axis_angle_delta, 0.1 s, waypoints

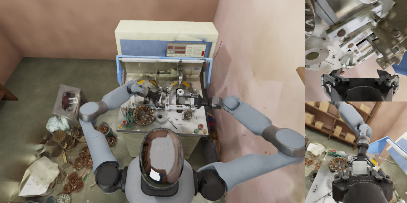R 511 -146 263, 30 88 -37, 88 -10 47, 42. L 589 -62 135, 0 -86 -52, 81 -30 51, 103. Camera -132 15 1193, 56 3 -83, 4 -100 -1

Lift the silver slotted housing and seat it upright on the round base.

right position: 0.0 0.0 0.1; rotation: -0.62 0.46 0.64 0.3; gripper: 0.0
left position: -2.7 -5.8 -2.8; rotation: 0.23 -0.23 -0.94 11.0
